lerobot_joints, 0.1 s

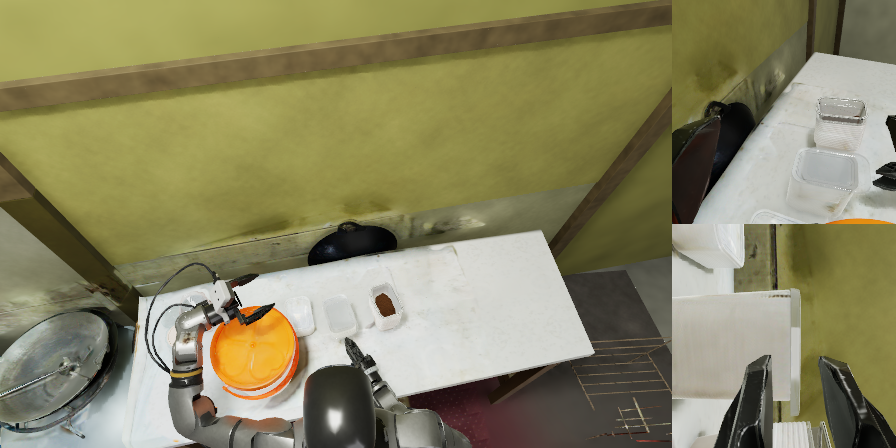R joints 0 -30 54 -13 -69 25 -17, 258 -28 101, 89 45 -2, 2 0 100, 23. L joints -37 74 4 6 -62 33 -65, 320 167 331, 46 -88 -10, -89 -46 -2, 81. Camera -100 7 1187, 57 -2 -82, -7 -100 -2
{"right_j1.pos": 0.1, "right_j2.pos": -30.2, "right_j3.pos": 53.7, "right_j4.pos": -13.4, "right_j5.pos": -69.4, "right_j6.pos": 25.2, "right_j7.pos": -17.1, "right_grip.pos": 28, "left_j1.pos": -37.2, "left_j2.pos": 73.6, "left_j3.pos": 3.9, "left_j4.pos": 5.8, "left_j5.pos": -62.0, "left_j6.pos": 33.2, "left_j7.pos": -65.0, "left_grip.pos": 99}

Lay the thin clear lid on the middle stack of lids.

{"right_j1.pos": 0.5, "right_j2.pos": -31.3, "right_j3.pos": 53.1, "right_j4.pos": -13.6, "right_j5.pos": -68.7, "right_j6.pos": 24.7, "right_j7.pos": -18.1, "right_grip.pos": 30, "left_j1.pos": -37.2, "left_j2.pos": 73.6, "left_j3.pos": 3.9, "left_j4.pos": 5.8, "left_j5.pos": -62.0, "left_j6.pos": 33.2, "left_j7.pos": -65.0, "left_grip.pos": 100}
